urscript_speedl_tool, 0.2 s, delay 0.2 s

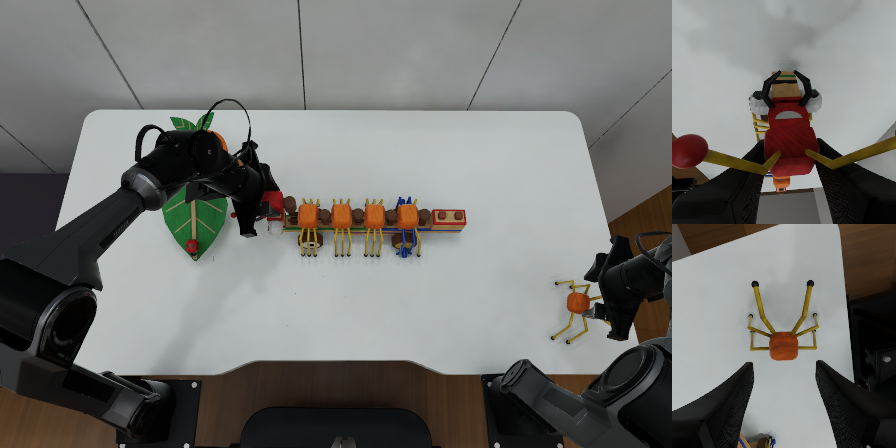R 445 719 165, -1 100 1, -26 1 -97, 58. L -109 697 328, 40 91 8, -4 -7 100, 40. Camera 854, 1 93 38, 100 -1 0

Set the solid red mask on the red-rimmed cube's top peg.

speedl(in_tool([0.000, 0.000, 0.000, 0.00, 0.00, 0.00]), a=5) # right
rq_move(105) # right
speedl(in_tool([0.013, -0.001, 0.018, 0.00, 0.00, 0.00]), a=5) # left
rq_move(255) # left
